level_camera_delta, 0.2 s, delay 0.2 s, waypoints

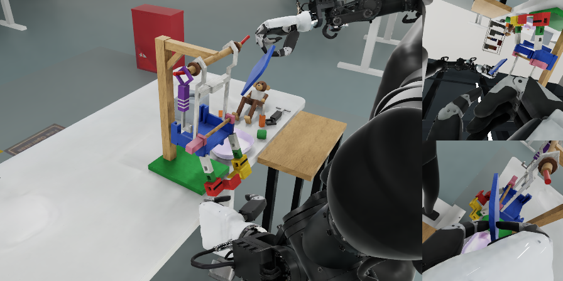R 153 377 988, -38 60 -70, -90 -43 12, 7, tips -4 116 200, -6 147 204, -16 119 142, -33 122 143, -50 129 144. L 52 475 536, 30 5 95, -92 29 27, 28, tips 40 106 199, 44 159 203, 41 120 137, 59 123 134, 77 131 132. Camera 686, 1 55 84, 100 -1 0

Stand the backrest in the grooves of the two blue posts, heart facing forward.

R398520519450532470493i500500500 L501501499500500499507t500500500i500500500
